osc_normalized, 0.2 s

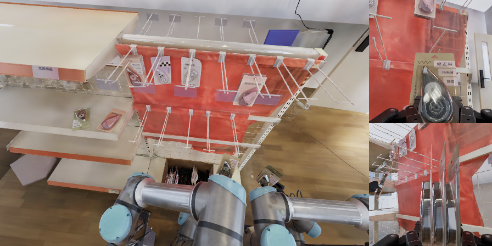R 311 -414 558, 67 72 15, 74 -67 -6, 49. L 295 -157 655, 92 -27 27, -29 -96 2, 50. Camera -66 57 1478, 64 4 -77, 10 -99 3

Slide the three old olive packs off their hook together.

[0.000, 0.000, 0.000, 0.000, 0.000, 0.000, 0.21, 0.021, -0.047, 0.072, 0.000, 0.000, 0.000, 0.10]
